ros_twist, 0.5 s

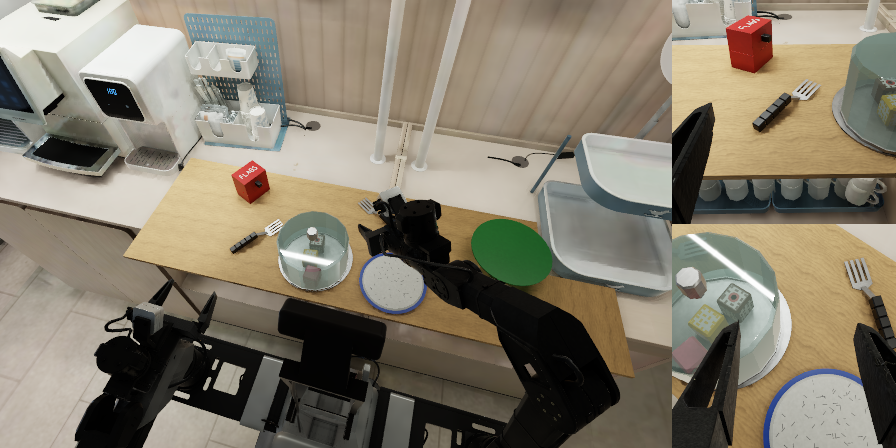R 350 -7 290, 65 59 -49, 67 -75 -2, 55. L 121 324 241, 100 0 -4, 0 -100 -1, 91. Camera -95 -41 904, 56 15 -82, 26 -97 0

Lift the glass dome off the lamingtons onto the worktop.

right_twist: {linear: {x: -0.016, y: 0.167, z: -0.129}, angular: {x: -0.10, y: 0.07, z: 0.24}}
right_gripper: {position: 0.055}
left_twist: {linear: {x: 0.000, y: 0.000, z: 0.000}, angular: {x: 0.00, y: 0.00, z: 0.00}}
left_gripper: {position: 0.091}
